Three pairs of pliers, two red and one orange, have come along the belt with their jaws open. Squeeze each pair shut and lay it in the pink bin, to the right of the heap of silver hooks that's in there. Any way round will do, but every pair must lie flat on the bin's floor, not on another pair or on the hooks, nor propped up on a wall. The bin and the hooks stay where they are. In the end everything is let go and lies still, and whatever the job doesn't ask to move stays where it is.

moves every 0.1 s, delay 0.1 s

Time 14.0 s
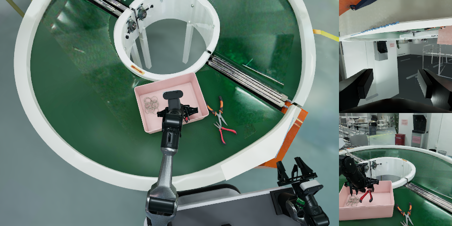C575 R628720266478517596403493478071 L512714319513586550402519493033

L511503530502490491490
L515510523499488490490
L520514516497487489490
L522511509497488490490
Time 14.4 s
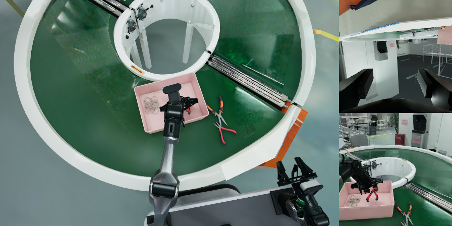C575 R628720266478517596403493478071 L514722329514586550406526480033

L523511504496489490490
L523511501495489491490
L521510500495489491490
L515499498498493494490
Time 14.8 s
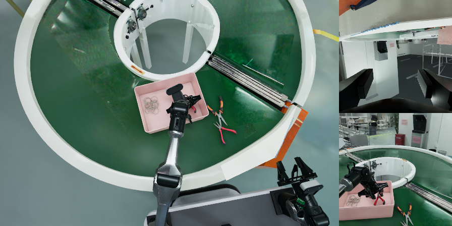C575 R628720266478517596403493478071 L521734332515589544412532465033

L510496498499496496490
L507494498500498497490
L506494498500498498490
L506494498500498498490
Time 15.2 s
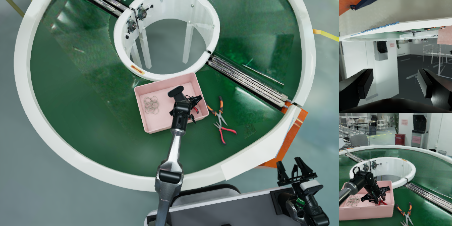C575 R628720266478517596403493478071 L523741332515590540415532459033

L506491499
L505487499501499499490
L505485499
L505485499
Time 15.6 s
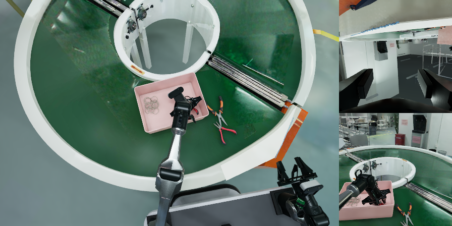C575 R628720266478517596403493478071 L523746332515591537415531457033

L504488498501500499490
L504490498
L504490497
L504490497
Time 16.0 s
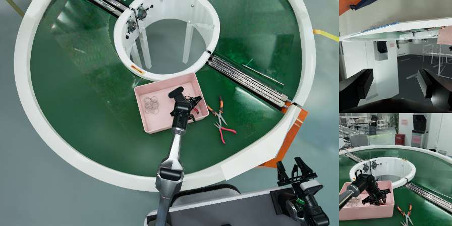C575 R628720266478517596403493478071 L523746332515591538416532457033

L504490497
L504489497
L504489497
L504490497
L504490497
L504491497
L503491498
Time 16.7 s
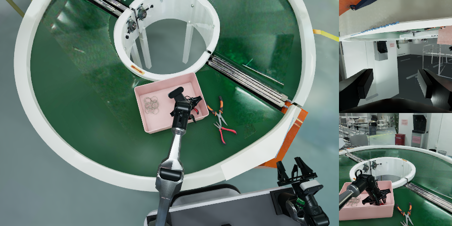C575 R628720266478517596403493478071 L524746332515591538416532457033

L502491499
L499492500
L498493500
L498495501
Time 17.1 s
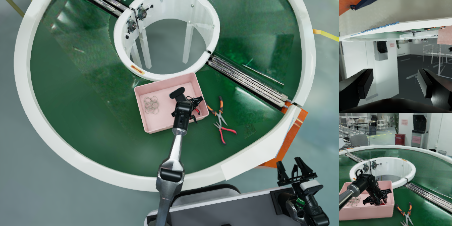C575 R628720266478517596403493478071 L525745331516591538416532457033

L498497501
L498499501
L498499501
L498499501
L498499501
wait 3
L500500501500500501514
L500500501500500501513
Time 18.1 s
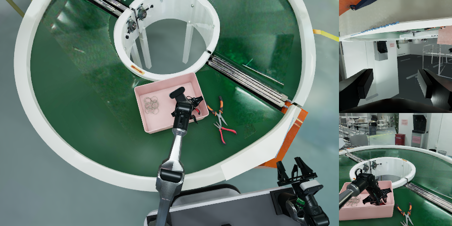C575 R628720266478517596403493478071 L525743331516591538416533457034

L500501501500500501510
L498505499
L498506498
L498506499
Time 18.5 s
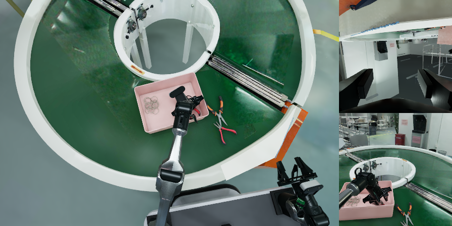C575 R628720266478517596403493478071 L525742332516591539416533458044

L499497499500500500500
L499489498501500499500
L501471496504499499512
L503454494507499500512
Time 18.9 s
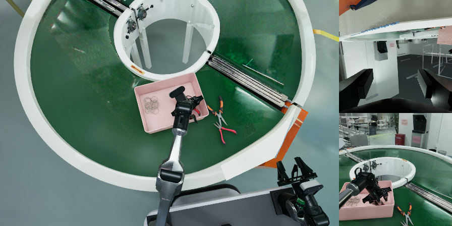C575 R628720266478517596403493478071 L525741331516591539416533458047

L507444485509499502520
L513442477510499504515
L528450473510501507507
L540456474512502509500
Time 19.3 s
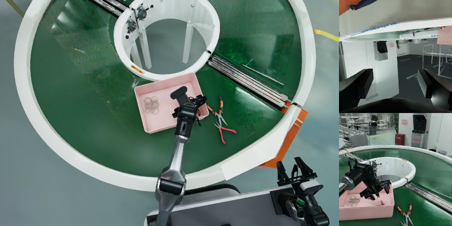C575 R628720266478517596403493478071 L526724326512588547416534459070

L545471480511503510500
L544483486510503510500
L541490490509503510500
L539496492509503510500
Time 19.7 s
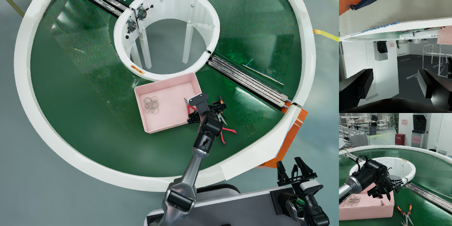C575 R628720266478517596403493478071 L541714318506583555411529465070

L540499493509502510500
L539504494509502511500
L536514495510501512500
L531521496510499513500
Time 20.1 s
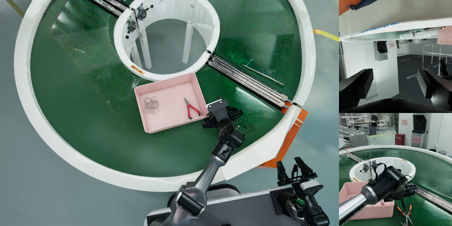C575 R628720266478517596403493478071 L555713314500579561408523470070

L527524498510499512500
L517518502508500509500
L508518505508499508500
L502517507508498508500
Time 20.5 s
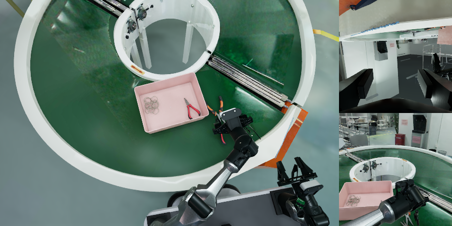C575 R628720266478517596403493478071 L565720311493575566406517470070

L499517509508497508500
L499517508507498508500
L500514506507499507500
L499510505506500507500
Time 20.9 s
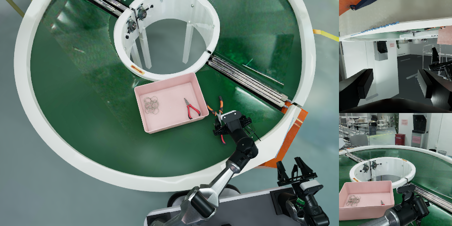C575 R628720266478517596403493478071 L565726312487571569407515467070

L498508506506500506500
L496507506506499506500
L496508506506499506500
L496508506505499507500
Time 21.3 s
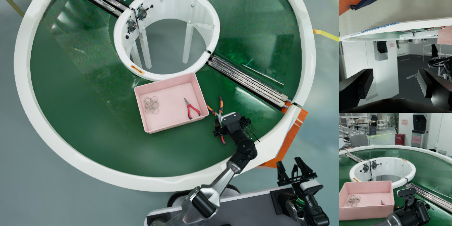C575 R628720266478517596403493478071 L565729312485569571407516465070

L496505505504500507500
L496502504504501506500
L496499504504501506500
L496497504504502506500
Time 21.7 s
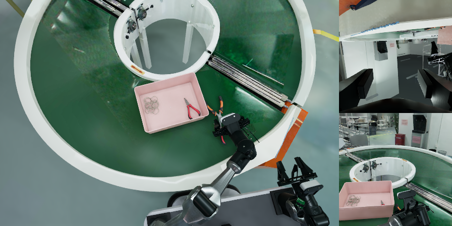C575 R628720266478517596403493478071 L565732313484568572408515464070

L496496504504502506500
L496496503503501506500
L497495503503501505500
L498496502502500503500
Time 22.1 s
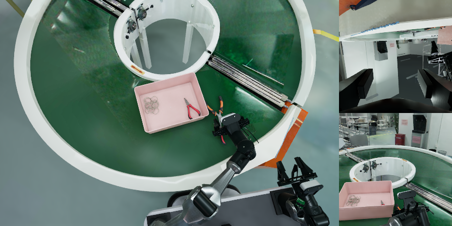C575 R628720266478517596403493478071 L564732313483566573407514466070

L498498501
L498500500
L498501500
hold
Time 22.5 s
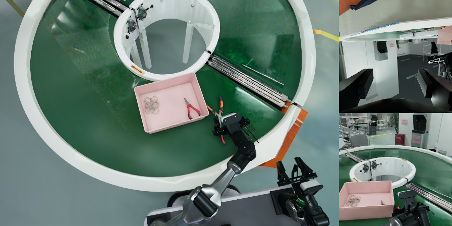C575 R628720266478517596403493478071 L564731314482564574407512467070

hold
hold
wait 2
L499501504499500501500
L499503508
